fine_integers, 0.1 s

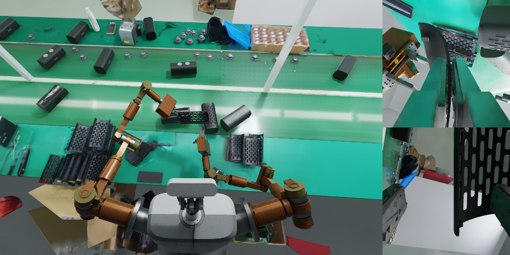R 492 -59 223, 99 11 11, -14 29 95, 50. L 592 86 231, -37 -73 -57, 92 -23 -31, 2. Camera -94 -7 1410, 46 1 -89, 0 -100 -1
49225,-5915,22306,8517,13059,11068,5005,59212,8612,23087,18673,17076,-12373,173

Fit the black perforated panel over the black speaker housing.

47466,-6763,21338,8600,13155,11019,5349,59216,8609,23088,18686,17089,-12361,0
